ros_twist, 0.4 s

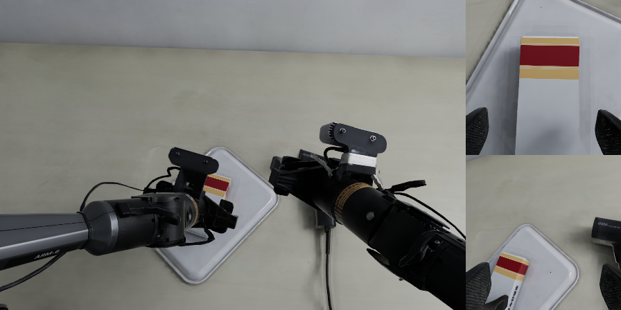R 280 -108 212, 67 34 -66, 9 -92 -38, 87. L 261 64 82, 47 -8 -88, -23 -97 -4, 88. Camera 13 -21 704, 50 4 -87, 9 -100 0

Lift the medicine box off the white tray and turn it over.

right_twist: {linear: {x: 0.000, y: 0.000, z: 0.000}, angular: {x: 0.00, y: 0.00, z: 0.00}}
right_gripper: {position: 0.088}
left_twist: {linear: {x: 0.032, y: -0.012, z: -0.060}, angular: {x: 0.00, y: 0.00, z: 0.00}}
left_gripper: {position: 0.088}
